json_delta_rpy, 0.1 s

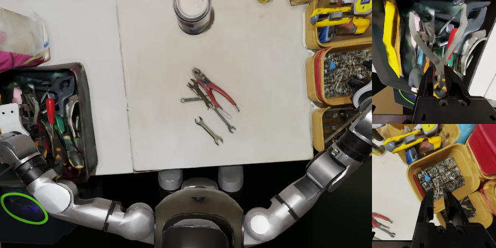R 342 -404 173, 48 -18 -86, -35 -94 0, 17. L 214 482 161, 17 23 -96, 17 -96 -20, 18. Camera 292 -7 874, -9 6 -99, 0 -100 -6

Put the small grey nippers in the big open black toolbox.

{"right": {"grip": 0.22}, "left": {"position": {"x": -0.3, "y": 0.8, "z": -0.1}, "grip": 0.00}}
